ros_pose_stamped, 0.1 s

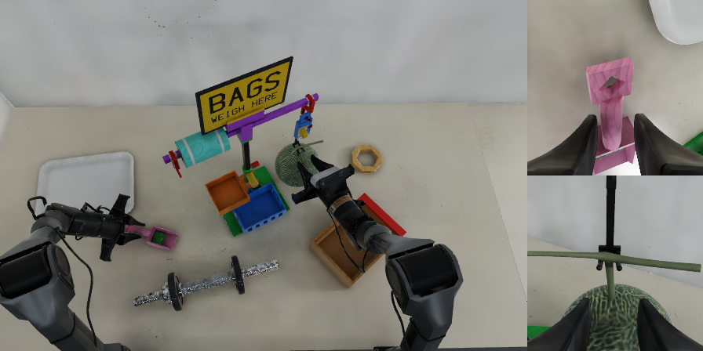R 452 -127 155, 87 46 -21, 46 -89 0, 33. L 332 314 33, 16 -52 -84, 89 -28 35, 27. Camera -2 -7 1046, 43 -1 -90, -2 -100 0
right_pose: {position: {x: 0.4522, y: -0.1271, z: 0.1551}, orientation: {x: -0.754, y: -0.185, z: -0.612, w: 0.152}}
right_gripper: {position: 0.0329}
left_pose: {position: {x: 0.3320, y: 0.3139, z: 0.0328}, orientation: {x: 0.798, y: 0.533, z: -0.078, w: 0.272}}
left_gripper: {position: 0.0268}

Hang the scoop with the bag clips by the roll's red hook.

right_pose: {position: {x: 0.4419, y: -0.1344, z: 0.1624}, orientation: {x: -0.750, y: -0.190, z: -0.615, w: 0.152}}
right_gripper: {position: 0.0339}
left_pose: {position: {x: 0.3310, y: 0.3110, z: 0.0250}, orientation: {x: 0.799, y: 0.533, z: -0.079, w: 0.268}}
left_gripper: {position: 0.0281}
